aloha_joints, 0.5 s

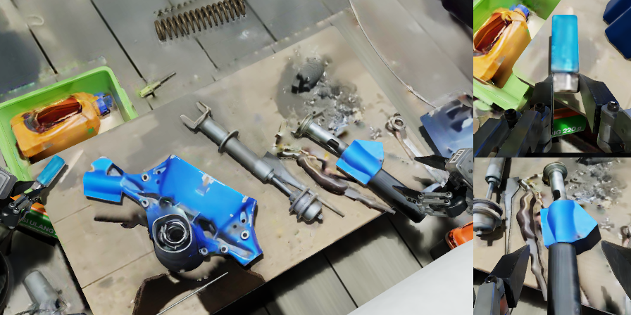R joints -82 -26 -42 133 57 45 27, 217 -337 117, 70 25 -67, 34 -94 0, 66. L joints 38 -42 -1 -80 -12 26 57, 543 232 37, 33 -56 -76, -87 -50 -1, 22. Camera 118 54 967, 30 -17 -94, -50 -87 0
[0.670, -0.729, -0.019, -1.391, -0.211, 0.454, 0.993, 0.22, -1.430, -0.462, -0.733, 2.327, 0.990, 0.779, 0.478, 0.65]

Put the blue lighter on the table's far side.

[0.671, -0.750, -0.006, -1.318, -0.199, 0.394, 0.992, 0.00, -1.430, -0.462, -0.733, 2.327, 0.990, 0.779, 0.478, 0.65]
